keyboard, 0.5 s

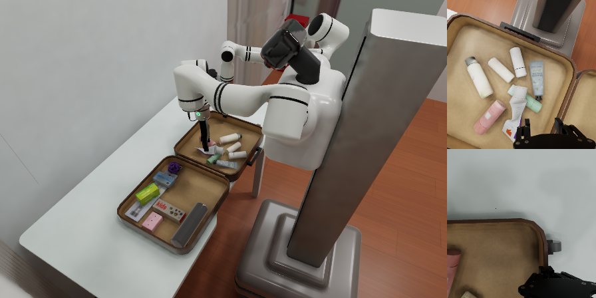R 13 843 1067, 0 100 1, 47 0 88, 6. L -64 770 791, 7 100 -2, -6 -2 -100, 45. Camera 894, 0 71 70, 100 0 0

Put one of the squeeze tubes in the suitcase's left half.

R> x6 L> d23 r4 w20 e5 l1 z2
